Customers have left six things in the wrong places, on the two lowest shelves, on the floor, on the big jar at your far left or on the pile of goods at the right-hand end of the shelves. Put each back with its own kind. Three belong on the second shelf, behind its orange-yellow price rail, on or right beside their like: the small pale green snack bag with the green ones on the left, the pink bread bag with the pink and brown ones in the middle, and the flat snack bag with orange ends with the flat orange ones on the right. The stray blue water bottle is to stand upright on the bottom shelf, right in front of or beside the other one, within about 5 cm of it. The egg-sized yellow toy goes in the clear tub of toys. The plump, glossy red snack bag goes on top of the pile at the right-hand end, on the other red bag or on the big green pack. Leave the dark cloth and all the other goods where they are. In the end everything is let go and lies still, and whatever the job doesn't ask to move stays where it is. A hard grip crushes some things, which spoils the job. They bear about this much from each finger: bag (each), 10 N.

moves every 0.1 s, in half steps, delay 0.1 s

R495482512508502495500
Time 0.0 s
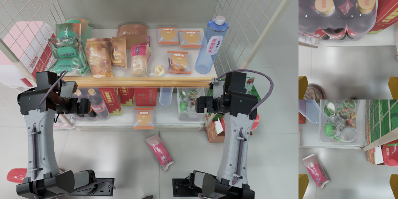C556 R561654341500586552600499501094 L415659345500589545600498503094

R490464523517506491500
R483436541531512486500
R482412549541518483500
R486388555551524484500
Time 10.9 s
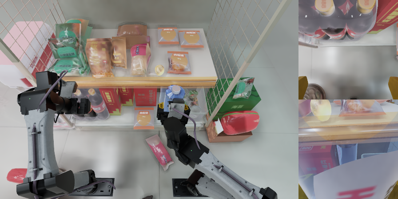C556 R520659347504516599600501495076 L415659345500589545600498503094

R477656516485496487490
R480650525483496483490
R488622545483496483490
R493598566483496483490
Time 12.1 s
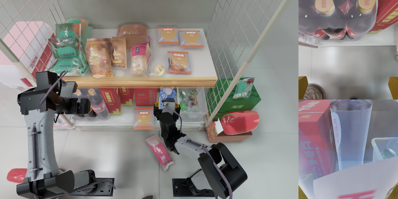C556 R518688368505518598600498495076 L415659345500589545600498503094

R487526533488492493490
R487524533490490493490
R487524533490492493490
R487526533488492493490
R487526533488490493490
R488524531488490493490
R487524513490492493490
R487522493490492493490
R487524481488492493490
R488526471490492493490
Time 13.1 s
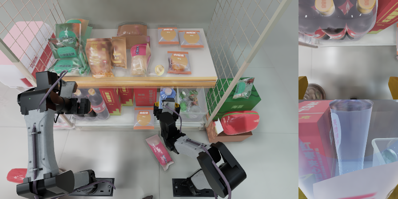C556 R518688369505518598600499495076 L415659345500589545600498503094

R489528483492492495490
R494532494492494495490
R501536512490496493490
R500536522490496493490
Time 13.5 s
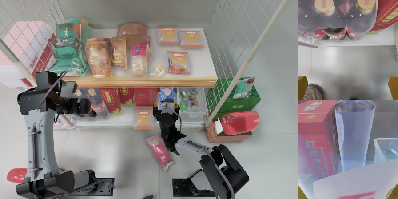C556 R517688367503518598600498497076 L415659345500589545600498503094

R498536524490496493490
R496538528490496493490
R494532530492496495490
R493532534490496495490
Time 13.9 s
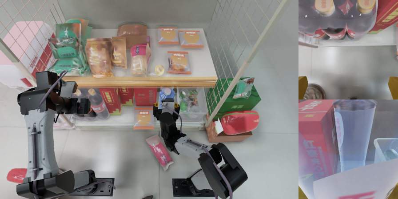C556 R517688368503518598600498497076 L415659345500589545600498503094

R494532532490496495490
R496536532490496493490
R495540534488496493490
R496544532488496493490
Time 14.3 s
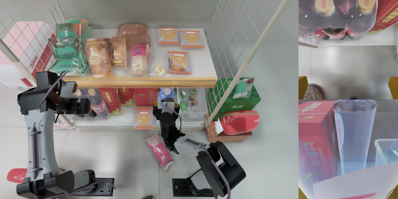C556 R517688369503517598600499497076 L415659345500589545600498503094

R496548530487496493490
R498548528487496493490
R498546526487496491490
R498546526485496491490
